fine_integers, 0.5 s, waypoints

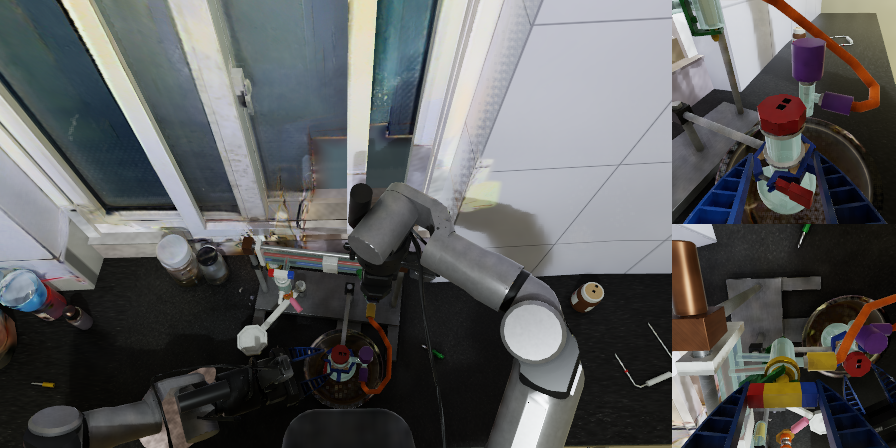R 428 -87 294, 1 0 -100, -99 14 -1, 53. L 307 21 134, 34 -91 -26, -94 -35 0, 47. Camera 45 -24 1316, 45 1 -89, -1 -100 -2
42831,-8658,29448,-20546,23615,-105,5275,30734,2099,13430,16864,-11775,12977,4703

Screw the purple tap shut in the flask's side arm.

42890,-8769,30508,-20546,23611,-103,6538,30727,2095,13422,16869,-11773,12980,4856
